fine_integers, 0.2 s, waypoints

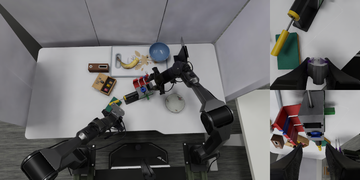R 349 -61 149, -6 56 -82, -97 -24 -10, 41. L 191 112 88, 31 -31 -90, -69 -72 1, 25. Camera 59 30 998, 30 -1 -95, -2 -100 0
34874,-6052,14927,-21078,15954,5602,4086,19127,11168,8753,26876,-10817,6246,2460

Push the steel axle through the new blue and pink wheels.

34328,-4625,13011,-21073,15948,5984,4168,18836,11440,8283,26954,-10850,6068,3960
